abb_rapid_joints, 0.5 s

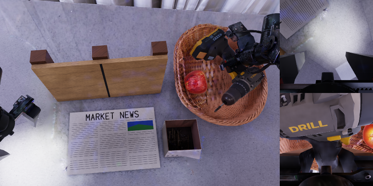R joints -11 139 109 -37 -18 -32, 552 -299 69, 42 25 -87, -43 90 5, 44. L joints 7 99 69 -64 1 -50, 282 286 140, -7 0 -100, -85 53 6, 83. Camera 143 0 709, 42 -1 -91, -1 -100 1
T_ROB_R: MoveAbsJ [-10.8,138.6,109.4,-37.5,-17.9,-31.8], vmax, fine, tool0;
T_ROB_R: g_MoveTo 44.0;
T_ROB_L: MoveAbsJ [7.0,98.6,68.7,-64.2,0.5,-50.4], vmax, fine, tool0;
T_ROB_L: g_MoveTo 82.7;

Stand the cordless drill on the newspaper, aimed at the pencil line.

T_ROB_R: MoveAbsJ [-12.1,136.6,120.9,-61.7,-30.5,-12.9], vmax, fine, tool0;
T_ROB_R: g_MoveTo 0.0;
T_ROB_L: g_MoveTo 83.8;
